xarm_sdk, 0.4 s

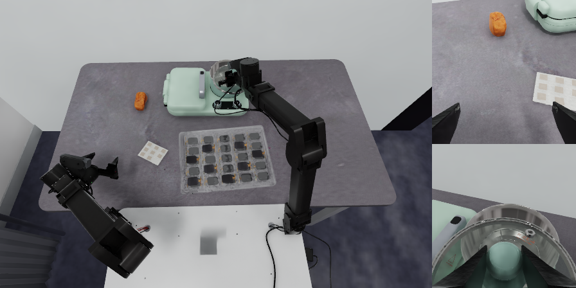R 561 -109 218, 85 27 -44, 31 -95 0, 32. L 230 367 135, 86 -19 -47, -22 -98 -1, 88. Camera -145 -11 916, 48 -3 -88, -3 -100 2
right.set_servo_cartesian([561.3, -109.2, 218.1, -179.8, -63.8, 17.7])
right.set_gripper_position(312)
left.set_servo_cartesian([230.4, 367.4, 135.2, -179.3, -61.8, -13.2])
left.set_gripper_position(850)

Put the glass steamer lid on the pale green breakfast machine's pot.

right.set_servo_cartesian([584.5, -104.1, 217.8, -179.8, -64.1, 17.7])
right.set_gripper_position(0)
left.set_servo_cartesian([230.3, 367.5, 135.3, -179.3, -61.7, -13.3])
